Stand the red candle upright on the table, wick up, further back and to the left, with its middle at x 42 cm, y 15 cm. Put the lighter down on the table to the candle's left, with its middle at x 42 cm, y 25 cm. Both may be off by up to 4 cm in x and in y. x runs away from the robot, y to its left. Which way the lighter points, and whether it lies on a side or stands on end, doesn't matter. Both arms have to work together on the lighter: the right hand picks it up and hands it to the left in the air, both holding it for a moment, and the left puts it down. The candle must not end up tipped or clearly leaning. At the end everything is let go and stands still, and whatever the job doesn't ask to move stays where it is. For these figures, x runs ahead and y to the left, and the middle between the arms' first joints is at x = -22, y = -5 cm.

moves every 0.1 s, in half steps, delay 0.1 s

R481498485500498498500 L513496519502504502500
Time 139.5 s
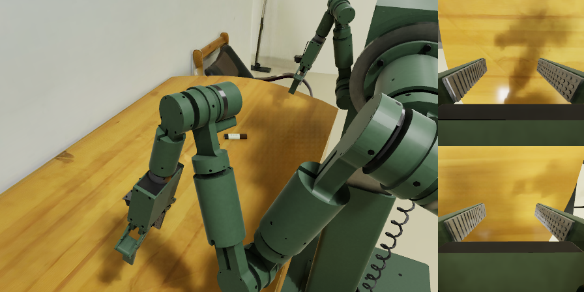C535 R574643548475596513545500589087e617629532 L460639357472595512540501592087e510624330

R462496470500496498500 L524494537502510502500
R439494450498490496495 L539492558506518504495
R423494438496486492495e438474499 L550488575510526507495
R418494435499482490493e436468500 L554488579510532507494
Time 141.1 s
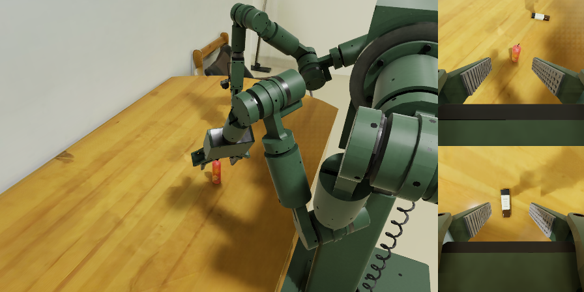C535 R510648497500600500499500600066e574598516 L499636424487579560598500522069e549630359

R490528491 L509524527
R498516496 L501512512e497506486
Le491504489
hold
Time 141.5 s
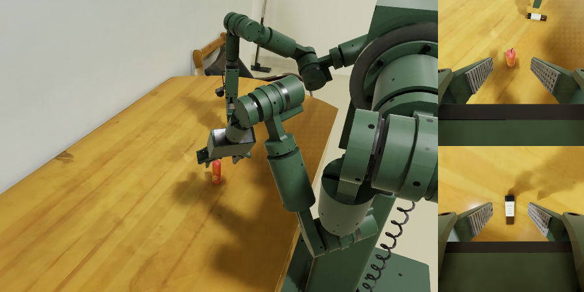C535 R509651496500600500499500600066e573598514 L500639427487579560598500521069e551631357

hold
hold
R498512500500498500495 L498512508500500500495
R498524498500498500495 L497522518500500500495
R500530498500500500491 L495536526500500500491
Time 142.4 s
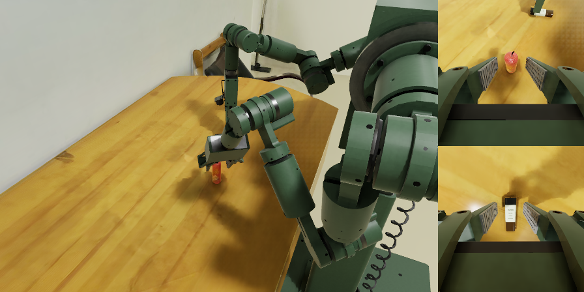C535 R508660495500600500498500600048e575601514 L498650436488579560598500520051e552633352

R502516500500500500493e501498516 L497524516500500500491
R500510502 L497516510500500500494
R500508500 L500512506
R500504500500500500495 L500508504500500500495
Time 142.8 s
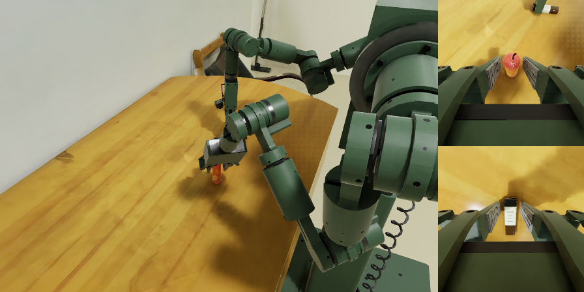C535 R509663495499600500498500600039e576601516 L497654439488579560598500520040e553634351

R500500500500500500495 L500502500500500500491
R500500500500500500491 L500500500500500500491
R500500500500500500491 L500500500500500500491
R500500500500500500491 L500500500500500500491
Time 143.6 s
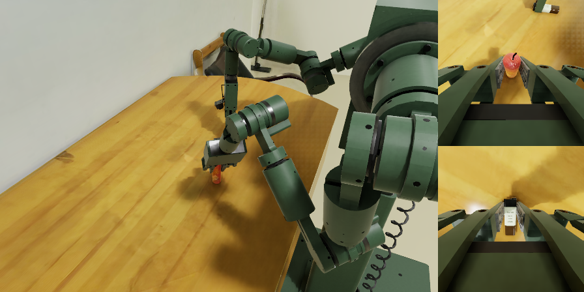C535 R509663495500600500498500600023e576601516 L497654439488579560598500520025e553634351

R500500500500500500495 L500500500500500500495
R500500500500500500505 L500500500500500500505
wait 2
R500486500 L494488500
R498470500 L488474499
R486448491498514502500 L458468502
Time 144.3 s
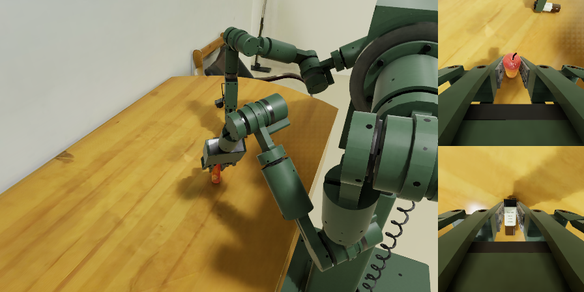C535 R508658495499600500500500600023e574599515 L495651438488579560598500520025e548632353

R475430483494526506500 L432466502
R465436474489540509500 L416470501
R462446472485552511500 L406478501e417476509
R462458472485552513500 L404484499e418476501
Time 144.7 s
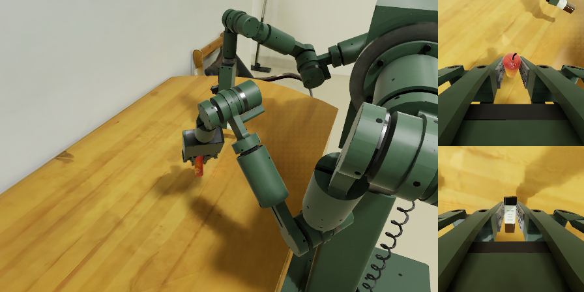C535 R502646491493600493529508595022e572595513 L479646439488579560598499520025e537628357

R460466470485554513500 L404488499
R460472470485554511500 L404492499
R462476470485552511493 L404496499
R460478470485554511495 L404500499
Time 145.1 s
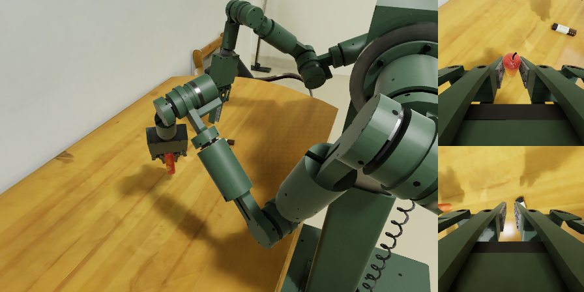C535 R491639484477597488568525569010e571596510 L456645438488579560598499520025e522623357

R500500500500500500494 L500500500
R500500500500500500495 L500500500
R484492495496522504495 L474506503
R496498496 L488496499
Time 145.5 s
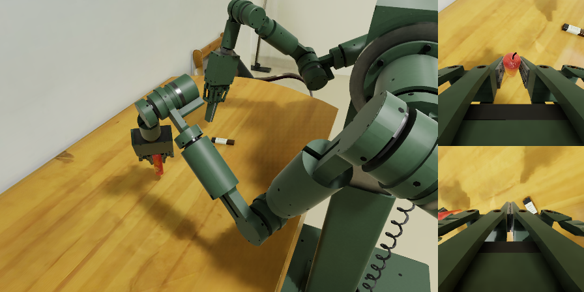C535 R490638483475596489571526565000e572596508 L453646438488579560598500520025e518621356

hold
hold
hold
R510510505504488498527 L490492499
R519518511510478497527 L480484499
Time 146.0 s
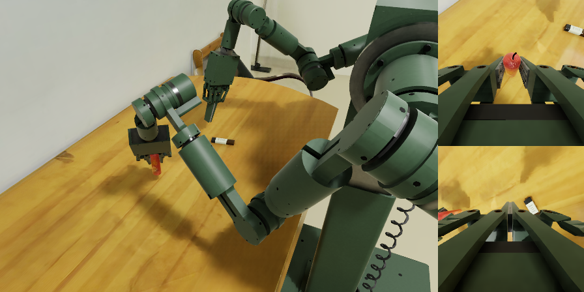C535 R491639483476597489569525568005e572596508 L452645438488579560598500520025e516619356

R521520515514470495540 L456488500
R521522515516464495533 L434496500
R517522515516464495534 L434504498
R517524513516462495520 L438514499
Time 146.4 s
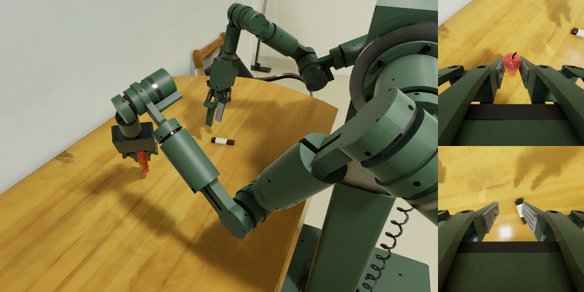C535 R496644487483598496545511588060e572597510 L439645438488579560598500520025e508614356

R517526513516462495509 L452520499
R517530513516464493500 L464522498
R512528509510476497500 L480520499
R506524504506486498500 L492518500
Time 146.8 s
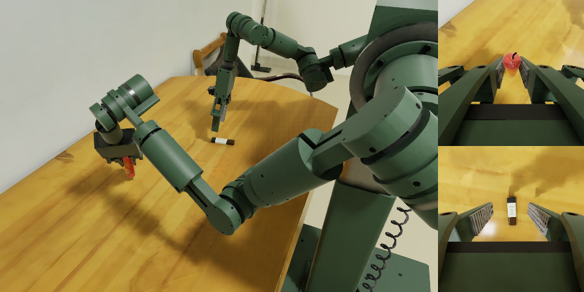C535 R499650489486599502524501597065e573597510 L432649438488579560598500520025e504611355

R504514504504494498500 L498510498
Re503504490
hold
hold
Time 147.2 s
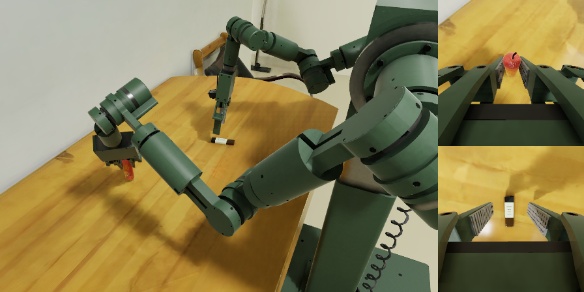C535 R499651489486599503523500597065e573598510 L432650438488579560598500520025e504611354

hold
hold
R496516498498500496494 L500508500
R492532498497500490494 L500516500
R494534500499500490488 L502516500
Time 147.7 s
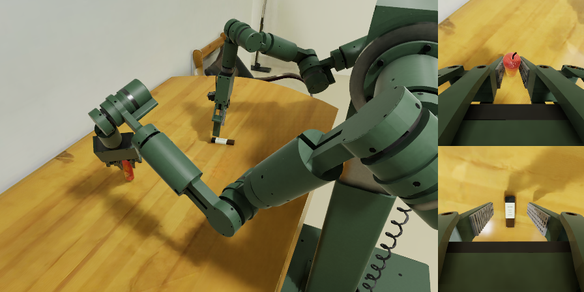C535 R498655489490600502523500597058e573597509 L432651438488579560598500520025e505612354

R494534500498500494488 L502514500
R496530500498500496488 L500510500
R498522500500500500492 L500506500
R500514500 L500504500500500500525
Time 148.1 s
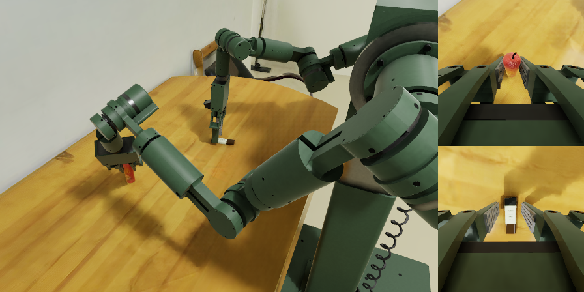C535 R497662489493600501523500597041e572596508 L432654438488579560598500520027e505613354

R500512500 L500500498500500500525
R500506500500500500488 L500500498500500500520
R502500500500500498494 L500500500500500500505
R500500500500500500488
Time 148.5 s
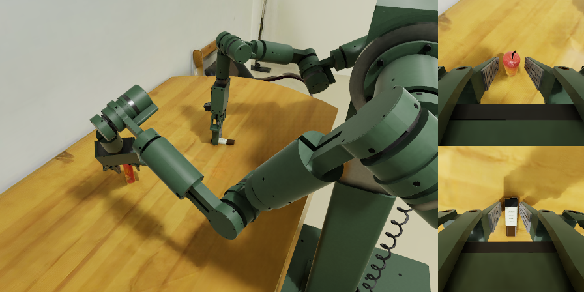C535 R497663489493600501523500597028e572597508 L432654438488579560598500520049e505613354

R498500500500500500488
R500502500500500500494
R500500500500500500488
R500500502500500500494
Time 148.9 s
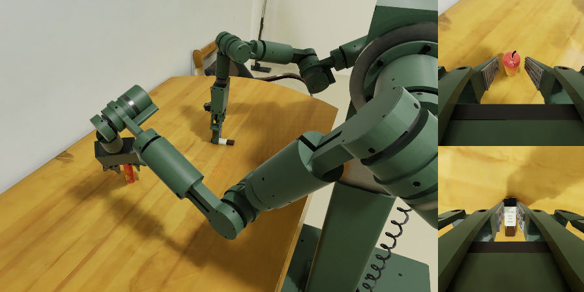C535 R497663489493600501523500597023e572597508 L432654438488579560598500520049e505613354

R500500500500500500488
R500500500500500500494
R500500500500500500494
R500500500500500500494
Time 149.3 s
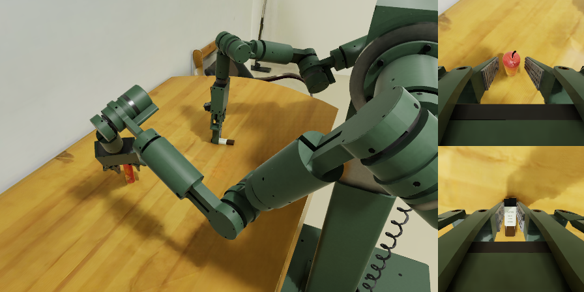C535 R497663489493600501523500597023e572596508 L432654438488579560598500520049e505613353

R500500500500500500504
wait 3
R498482500 L503482486500500500507
R498466498 L505466474500500500507
R488444491494520506500 L520442467500500500508
R479426485487542511500 L534422462500500500505
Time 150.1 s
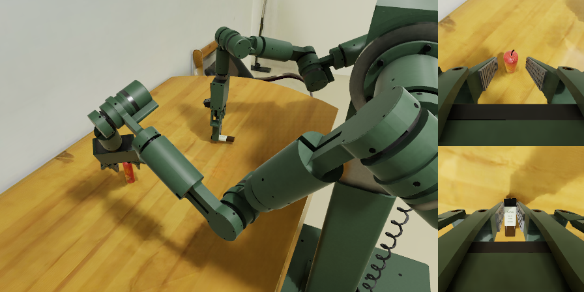C535 R496655488492600500530503595023e571595508 L435646433488579560598499520054e506613353

R473432478483552513500 L555426485500500506500
R469444474481556515500 L574434508497500512500
R465456474481558515500 L583446527497502520500
R464462472481558515500 L588454537497504526500
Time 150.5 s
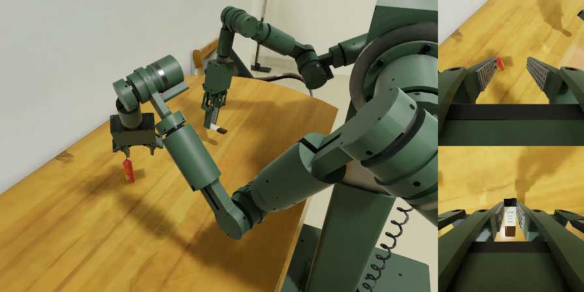C535 R489642483479597493566520572022e571594506 L449631433481579559598509520056e512616357

R462466468481556515500 L594464545494504528500
R460470466481558515500 L591466551494502530500
R456474463481554513500 L589472553495502526500
R454476461483546513500 L589476557495504524500
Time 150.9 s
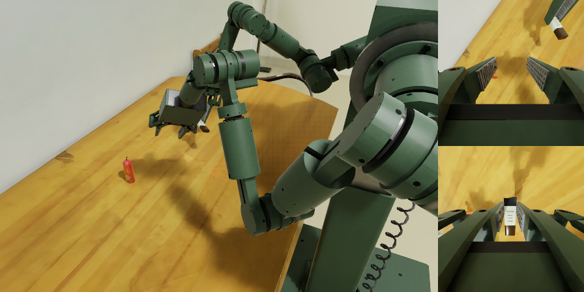C535 R480635476464593491587537532023e571595501 L469623443464575555593531518056e522620362

R466484470490530507500 L573484556497504520500e523502517
R477492479494516504500e492484498 L561494554497502514500
R488496491498508502500e493490512 L536504540498500506500
L512514531
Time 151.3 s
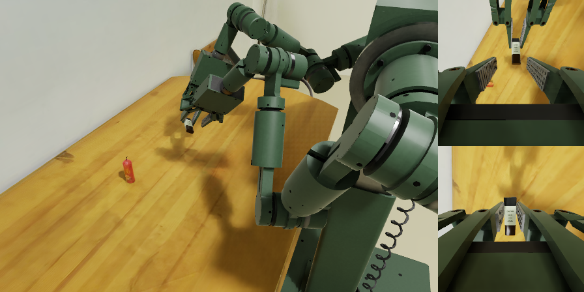C535 R474633471459591492589542516023e571594498 L481621454457572554590542516056e527621366

L503510514
hold
hold
hold
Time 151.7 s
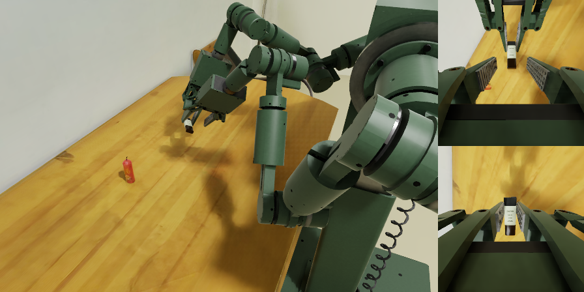C535 R474633471459591493589542516023e570593499 L481623457457572554590542516056e528621366

L494510508500500502495
L489518517502500502495
L487524519500500500495
L485530521500500500491
L485524517500500500491
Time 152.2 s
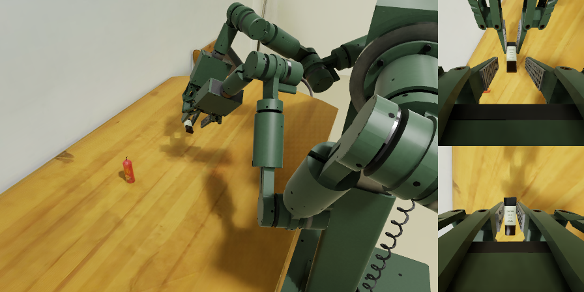C535 R474633471459591493589542516023e570593499 L479628461457571555589542516045e528622365

L489520511498500500491e514502505
L491514510e516502507
L496510508
L498504504500500500495
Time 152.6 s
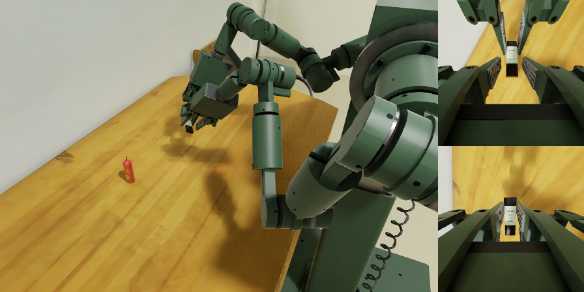C535 R474633471459591493589542516023e570593499 L477630463456572555589542516040e529622365

L500502500500500500495
L500500500500500500491
L500500500500500500491
L500500500500500500491
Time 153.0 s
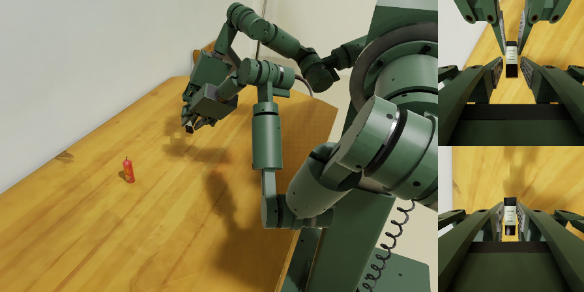C535 R474633471459591493589542516023e570593499 L477631463457572555589542516027e530622365

L500500500500500500491
L500500500500500500491
L500500500500500500491
L500500500500500500495
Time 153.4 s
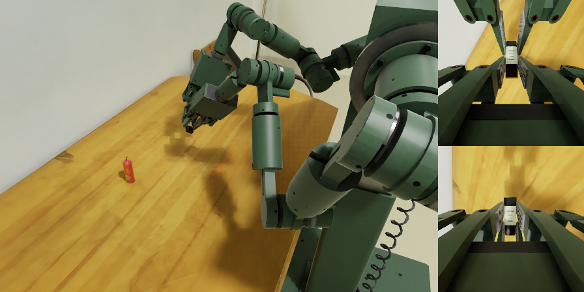C535 R474633471459591493589542516023e570593499 L477631463457572555589542516023e530622365

L500500500500500500495
L500500500500500500495
L500500500500500500505
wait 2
R500498500500500500528
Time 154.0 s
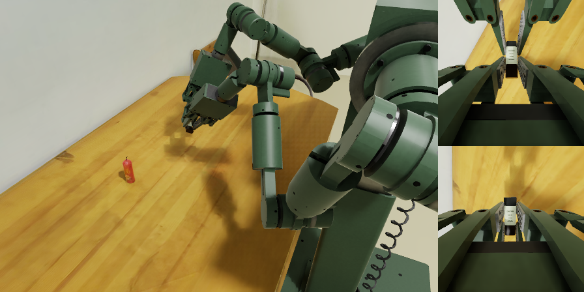C535 R474633471459591493589542516026e570593499 L477631463457572555589542516023e530622365

R500498500500500500528
R502498500500500500521
R502498500500500500505
R511482511500500500506 L497498484502496498500
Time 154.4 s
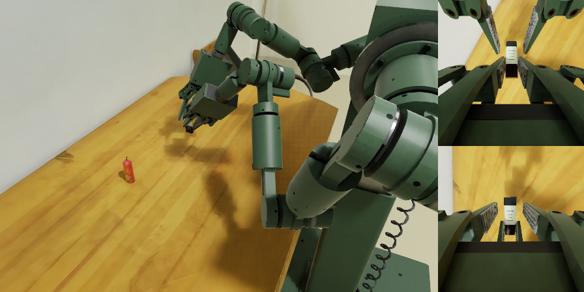C535 R474633471459591493589542516049e570593500 L477630463457572555589542516023e530623365

R521466523500500500506e496496530 L496496468502494496500
R536460534502498498512e494494538 L485494441504490494500
R551460547506496494509 L475488416508484492500
R558470545511490487506 L461490410509476488500
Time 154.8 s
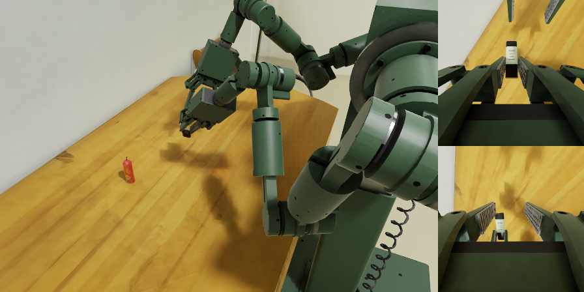C535 R485624480463593495591537520060e569592505 L472628448455572553589536528023e531625361

R564478546515486483500 L451492407511472485500e511512485
R568484546517486481500 L443496411513470485500
R568490544517484479500 L437500414513468483500
R560494537515486481500 L430506420515468483500
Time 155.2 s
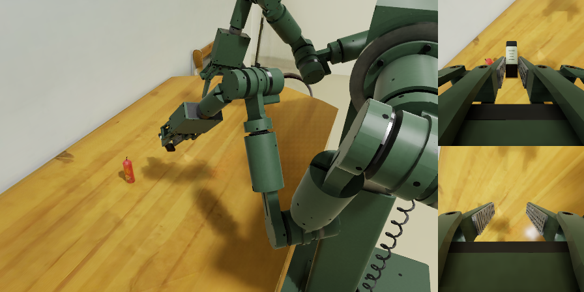C535 R500622490479598504592519535061e568589508 L459628428452573549583521551023e532627357

R556498533513488485500 L424512426515468485500
R545500527509492490500 L422524433513470485500
R535500522504496492500 L417534441511472485500
R525500515502496494500 L418548455511476487500
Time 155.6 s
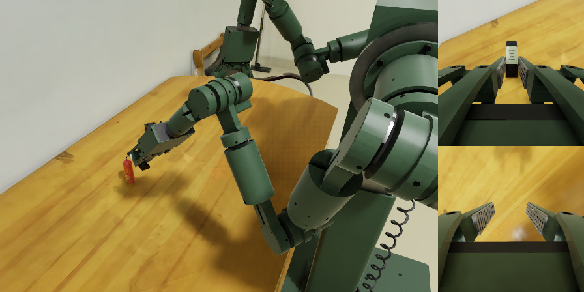C535 R509621495486599508591510541061e568589510 L443633415450574545573508568023e531627355

R518502509 L420560465511478489500
R508502504e503508490 L433570478504486492500
Re501502488 L446574491500494496500e492508467
L464566498e496510470
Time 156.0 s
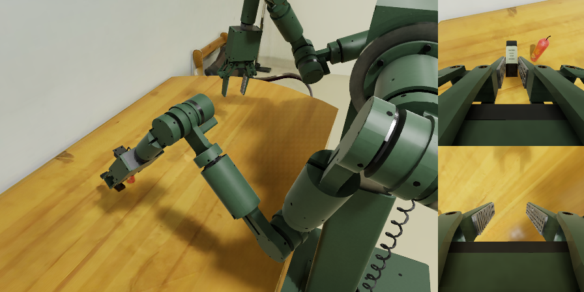C535 R511622496486599508591509542061e569590510 L427649411449574543565500576023e529628351

L480554501
L488542501
L494534502
L496526502
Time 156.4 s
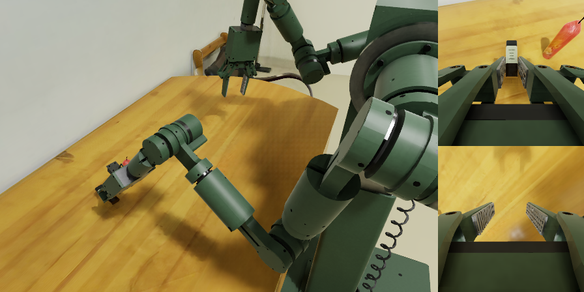C535 R511622496486599508590509542061e569590510 L424657412449574543565500576023e529629347

L498520500
L500514500
L500510500
L500506500
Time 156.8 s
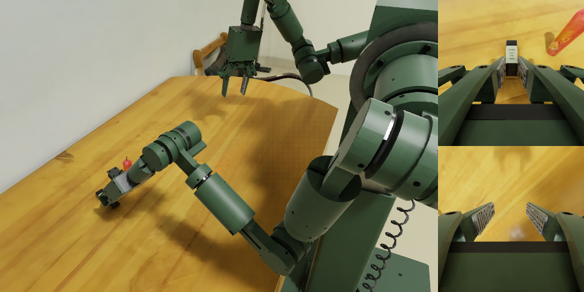C535 R511622496486599508591509542061e569590510 L424660412449575543565500576023e530630347

hold
hold
hold
L500500500500500500524
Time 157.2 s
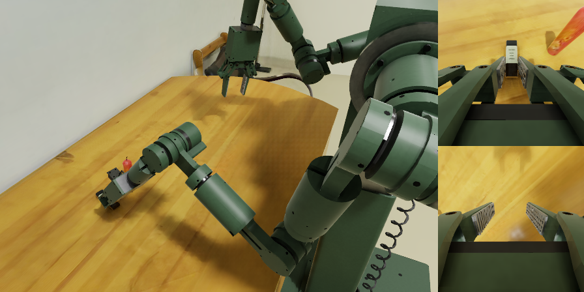C535 R511622496486599508591509542061e569590510 L424660412449575543565500576025e530630346

L502500500500500500524
L502498498500500500518
hold
L506482494500500500505
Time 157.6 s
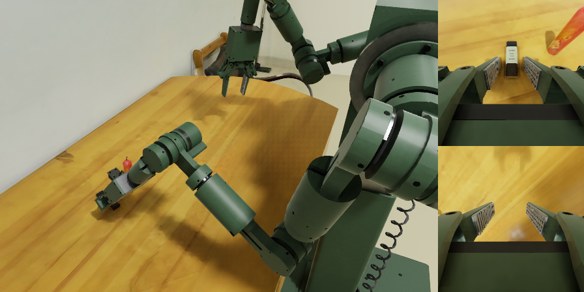C535 R511622496486599508591509542061e569590510 L424660411449575543565500576045e530630347

L511464491500500500505
L519438477502500500510
L530420466502500500508
L534422460500500502506
